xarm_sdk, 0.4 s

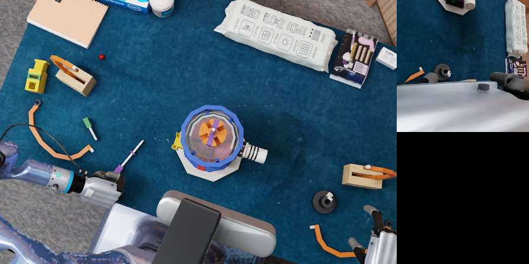R 307 -385 284, 39 52 -76, 88 2 47, 73, tips -23 61 137, -29 151 136, -29 84 76, -47 87 73, -63 88 64. L 205 240 47, 31 12 -94, -26 -94 -20, 32, tips 33 81 134, 38 132 132, 36 85 76, 53 87 71, 71 91 66. Camera 214 -22 1363, 16 6 -99, 35 -94 0
right.set_servo_cartesian([307.5, -384.6, 283.7, 148.4, -26.8, 106.6])
right.set_gripper_position(630)
right.move_thumb(-23.1, 60.6, 137.3)
right.move_index(-29.2, 151.4, 136.1)
right.move_middle(-29.4, 83.5, 76.4)
right.move_ring(-47.2, 86.7, 73.0)
right.move_little(-63.5, 88.2, 64.2)
left.set_servo_cartesian([205.1, 240.2, 47.1, -167.8, -15.1, -18.6])
left.set_gripper_position(275)
left.move_thumb(32.5, 80.9, 134.2)
left.move_index(37.6, 132.2, 131.7)
left.move_middle(35.9, 84.7, 76.5)
left.move_ring(52.9, 86.8, 71.2)
left.move_little(70.5, 91.1, 65.6)

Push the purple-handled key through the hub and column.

right.set_servo_cartesian([307.6, -384.4, 283.5, 148.4, -26.9, 106.6])
right.set_gripper_position(688)
right.move_thumb(-23.1, 60.9, 137.3)
right.move_index(-29.2, 151.3, 136.1)
left.set_servo_cartesian([209.9, 242.9, 30.9, -167.8, -15.0, -18.5])
left.set_gripper_position(255)
left.move_thumb(32.5, 80.7, 134.2)
left.move_index(37.6, 132.4, 131.7)
